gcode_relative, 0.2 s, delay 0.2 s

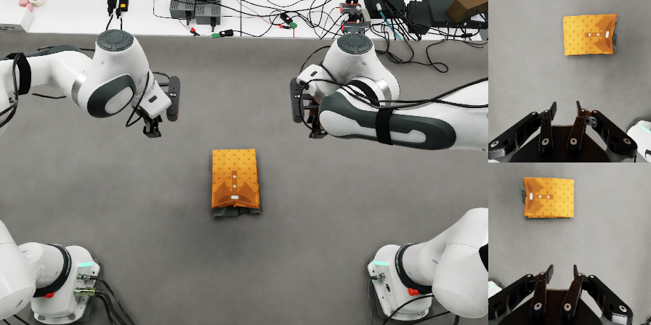R 402 -233 226, 0 0 -100, 100 3 0, 49. L 401 245 225, 0 0 -100, -100 -3 0, 49. Camera -49 4 1023, 39 -3 -92, -1 -100 3

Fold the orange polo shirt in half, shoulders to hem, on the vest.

T1 G91 G1 X0.2 Y-0.6 Z0.0 A0.0 B0.0 C0.0 S49.1
T2 G91 G1 X0.0 Y0.0 Z0.0 A0.0 B0.0 C0.0 S48.8
